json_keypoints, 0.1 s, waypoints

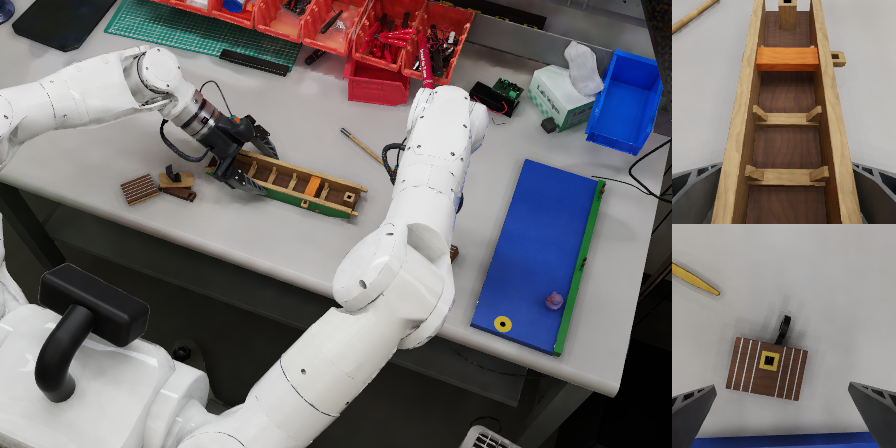R 540 -252 92, 1 -6 -100, 99 11 1, 81. L 530 100 23, 10 -70 -71, -99 -15 0, 66. Camera -101 -397 1181, 45 24 -86, 48 -88 0
{"right": {"points": [538.8, -244.8, 212.0, 490.1, -257.5, 91.9, 590.4, -246.4, 92.5]}, "left": {"points": [517.7, 184.2, 107.3, 487.5, 93.8, 22.7, 572.4, 106.5, 22.3]}}

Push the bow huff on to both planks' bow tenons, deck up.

{"right": {"points": [535.5, -253.4, 205.4, 485.9, -262.4, 85.4, 586.6, -258.5, 85.8]}, "left": {"points": [516.8, 184.4, 107.8, 507.7, 96.9, 23.2, 552.0, 103.5, 23.4]}}
